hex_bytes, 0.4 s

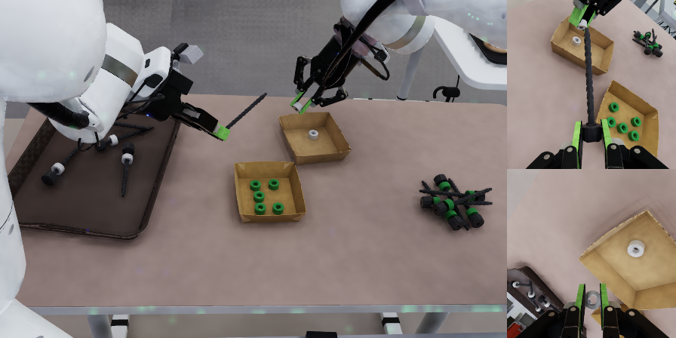R 149 619 893, -50 86 -10, 77 38 -51, 21. L -23 612 772, 79 60 12, 47 -47 -75, 26. Camera 709, 5 67 74, 100 -8 0

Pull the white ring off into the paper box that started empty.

8CF8EE8BC7C588D7D8FFF800800800800800800FFA
